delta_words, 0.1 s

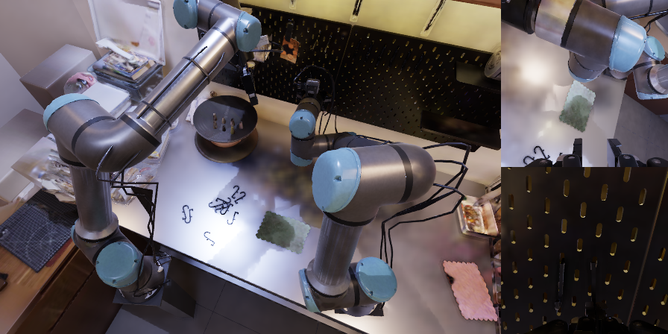R 255 714 834, 34 33 88, 94 -11 -32, 4. L 10 591 645, 29 81 -52, -1 -54 -84, 27. Camera 1038, 0 83 56, 100 0 0

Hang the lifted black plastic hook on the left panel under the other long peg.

R right 2 down 5 away 11 tipaway 3 cw 3 tipleft 6 close 4 L right 0 tipaway 0 close 1
